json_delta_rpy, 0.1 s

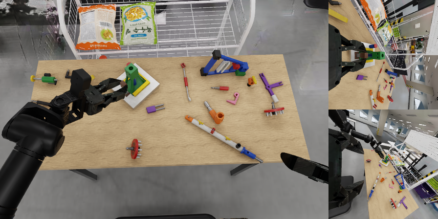R 264 -261 304, 55 57 -61, 0 -73 -68, 94. L 574 142 77, 60 -63 -49, -72 -70 1, 21. Camera 157 10 846, 38 -2 -92, -3 -100 0

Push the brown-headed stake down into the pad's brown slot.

{"left": {"position": {"x": -0.5, "y": 0.3, "z": -0.7}, "grip": 0.00}}
